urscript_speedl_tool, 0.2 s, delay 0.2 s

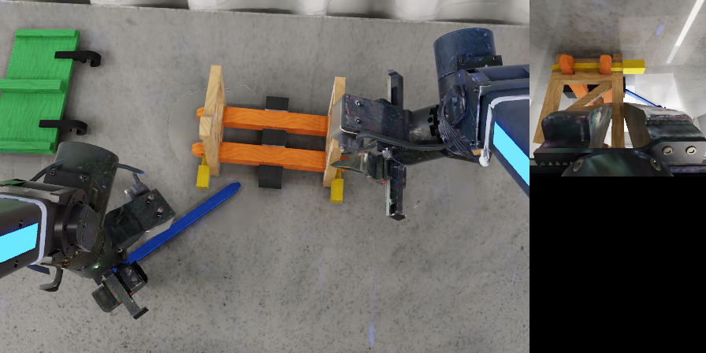R 91 750 301, -72 69 5, -8 -1 -100, 14. L -186 815 183, 5 100 5, -61 -1 79, 42. Camera 834, 0 94 35, 100 0 0

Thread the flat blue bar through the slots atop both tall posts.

speedl(in_tool([0.000, 0.000, 0.000, 0.00, 0.00, 0.00]), a=5) # right
rq_move(255) # right
speedl(in_tool([0.001, 0.000, 0.000, 0.01, -0.01, 0.01]), a=5) # left
rq_move(144) # left
